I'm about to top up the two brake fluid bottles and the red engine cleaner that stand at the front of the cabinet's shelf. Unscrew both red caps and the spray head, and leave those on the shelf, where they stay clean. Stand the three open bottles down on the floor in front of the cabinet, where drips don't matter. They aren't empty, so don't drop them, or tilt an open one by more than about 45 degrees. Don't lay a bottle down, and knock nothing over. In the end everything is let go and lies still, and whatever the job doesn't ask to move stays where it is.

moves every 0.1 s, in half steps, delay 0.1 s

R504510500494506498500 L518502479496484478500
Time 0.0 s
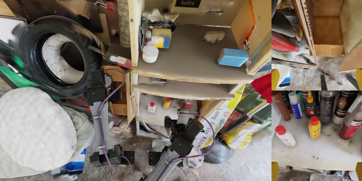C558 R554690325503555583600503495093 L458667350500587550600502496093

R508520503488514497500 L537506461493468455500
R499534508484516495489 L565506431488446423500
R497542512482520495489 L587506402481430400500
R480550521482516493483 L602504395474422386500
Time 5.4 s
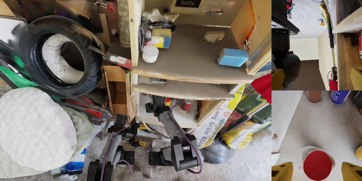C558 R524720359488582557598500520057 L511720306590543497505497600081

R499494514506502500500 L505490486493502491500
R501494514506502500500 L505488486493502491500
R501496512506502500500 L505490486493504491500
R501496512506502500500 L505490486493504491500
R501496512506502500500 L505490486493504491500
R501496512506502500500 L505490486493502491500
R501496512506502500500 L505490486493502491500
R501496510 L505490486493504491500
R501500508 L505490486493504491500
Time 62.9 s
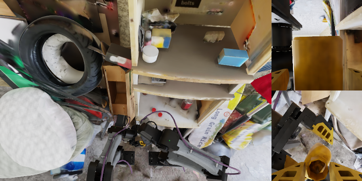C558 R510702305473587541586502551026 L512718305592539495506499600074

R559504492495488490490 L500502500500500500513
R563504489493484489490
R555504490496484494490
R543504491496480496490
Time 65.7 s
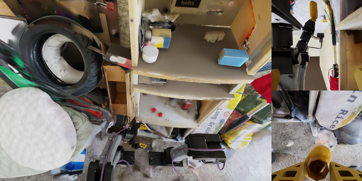C558 R603764295518589543598486488026 L512718304592539494506500600091

R521626518511502489490
R513630517513506493490
R507634513514510495490
R509638511516514497490
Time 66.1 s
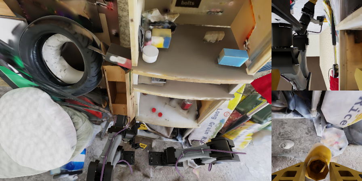C558 R600788295516589543598489486026 L512718304592539494506500600091

R500642506516518501490
R486642503517522509490
R465632508517518515490
R451622510517512521490
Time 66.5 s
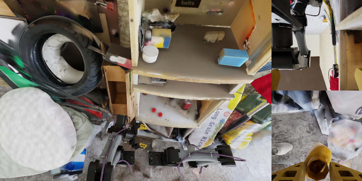C558 R599813294517589543597492478026 L512718304592539494506500600091

R447606516515506521490
R449598516515502519490
R453586519513502517490
R455578519513502517490
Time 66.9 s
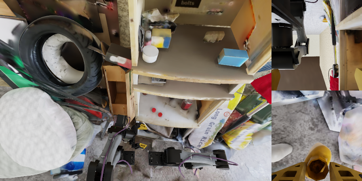C558 R596831293516589544597496474026 L512718304592539494506500600091

R455560519513500517490
R457548519513500517490
R455528519513500517490
R455516519513500517490
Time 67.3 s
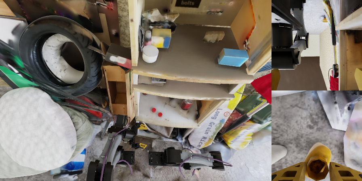C558 R597841293516589544596495474026 L512718304592539494506500600091

R451508518513500517490
R453506519513500517490
R453506519513500517490
R453506519513500517490
R453506519513500517490
R453506519513500517490
R455504517511500517490
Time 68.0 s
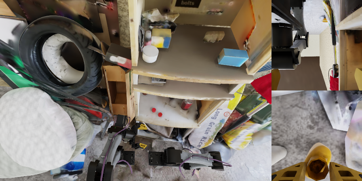C558 R596842293515588545597497474026 L512718304592539494506500600091

R467502512509500513490
R485500507506502506490
R496500504
R498500504
